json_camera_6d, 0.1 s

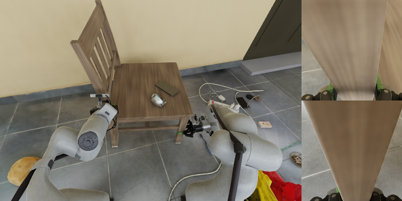R 216 222 1090, -89 27 37, 5 -74 67, 34. L -241 29 828, -8 -33 94, 100 -6 6, 56. Camera 1146, 2 -66 -75
{"right": {"position": [0.216, 0.222, 1.090], "rotation": [-0.460, -0.610, -0.645, 0.053, -0.744, 0.666], "gripper": 0.034}, "left": {"position": [-0.241, 0.029, 0.828], "rotation": [-0.036, -0.940, -0.338, 0.996, -0.059, 0.060], "gripper": 0.056}}

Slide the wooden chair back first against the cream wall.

{"right": {"position": [0.217, 0.221, 1.090], "rotation": [-0.459, -0.611, -0.645, 0.049, -0.743, 0.668], "gripper": 0.000}, "left": {"position": [-0.240, 0.029, 0.828], "rotation": [-0.036, -0.940, -0.338, 0.996, -0.060, 0.059], "gripper": 0.015}}
